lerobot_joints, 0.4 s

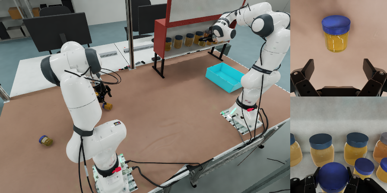R joints -8 6 1 -116 140 174 -143, 695 -643 337, 89 -3 -45, -3 -100 -1, 56. L joints 9 21 -16 -122 -16 129 -44, 497 389 93, -25 -28 -93, 74 -68 1, 88. Camera -399 491 950, 66 -31 -69, -42 -91 1
{"right_j1.pos": -7.9, "right_j2.pos": 5.7, "right_j3.pos": 0.8, "right_j4.pos": -116.2, "right_j5.pos": 140.0, "right_j6.pos": 173.8, "right_j7.pos": -142.8, "right_grip.pos": 64, "left_j1.pos": 8.8, "left_j2.pos": 21.1, "left_j3.pos": -16.3, "left_j4.pos": -122.4, "left_j5.pos": -15.9, "left_j6.pos": 128.9, "left_j7.pos": -43.9, "left_grip.pos": 100}

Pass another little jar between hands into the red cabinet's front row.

{"right_j1.pos": -8.7, "right_j2.pos": 17.1, "right_j3.pos": 2.7, "right_j4.pos": -102.9, "right_j5.pos": 137.5, "right_j6.pos": 177.6, "right_j7.pos": -140.0, "right_grip.pos": 18, "left_j1.pos": 8.8, "left_j2.pos": 20.9, "left_j3.pos": -16.2, "left_j4.pos": -122.4, "left_j5.pos": -16.0, "left_j6.pos": 128.3, "left_j7.pos": -43.4, "left_grip.pos": 100}
